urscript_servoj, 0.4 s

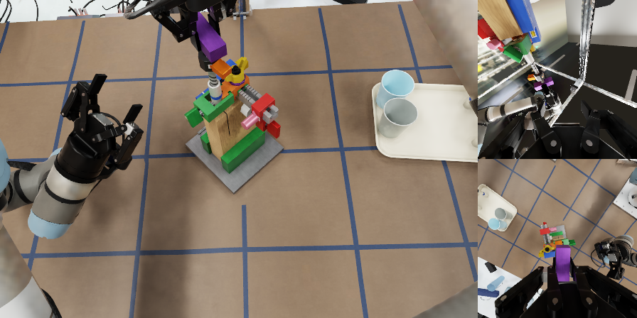R joints 116 -62 45 286 -91 -185, 554 37 406, -1 -1 -100, -52 86 -1, 29. L joints -73 -134 -114 -229 44 139, 514 184 340, 52 -60 61, 65 74 17, 76. Camera 170 -22 809, 41 3 -91, -2 -100 -4
servoj([2.0268, -1.0892, 0.7918, 5.0002, -1.5847, -3.2319]) # right
rq_move(170) # right
servoj([-1.2799, -2.3355, -1.9954, -4.0051, 0.7729, 2.4334]) # left
rq_move(34) # left

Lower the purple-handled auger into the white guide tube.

servoj([2.0266, -1.0980, 0.8162, 4.9797, -1.5846, -3.2323]) # right
rq_move(255) # right
